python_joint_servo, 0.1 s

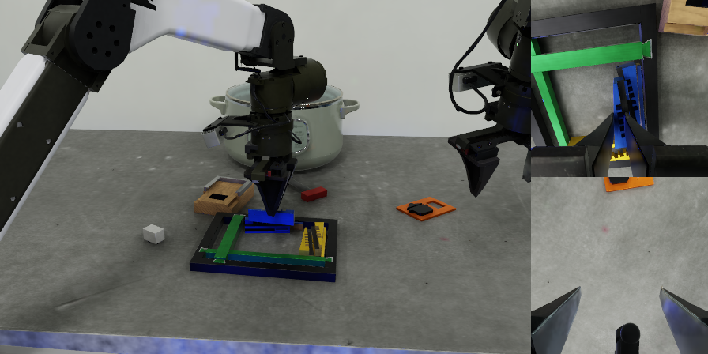R joints 5 81 66 -59 2 -22, 300 -283 120, 25 1 -97, 42 -90 10, 78. L joints -39 131 114 -72 -1 -120, 349 13 47, -1 -1 -100, 99 -16 -1, 9. Camera -338 -46 368, 93 9 -37, 10 -99 0
right.servo_j([0.090, 1.412, 1.153, -1.024, 0.028, -0.377])
right.gripper.move(0.078)
left.servo_j([-0.687, 2.288, 1.989, -1.251, -0.014, -2.095])
left.gripper.move(0.009)

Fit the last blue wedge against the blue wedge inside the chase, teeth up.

left.servo_j([-0.702, 2.287, 2.000, -1.262, -0.026, -2.159])
left.gripper.move(0.000)
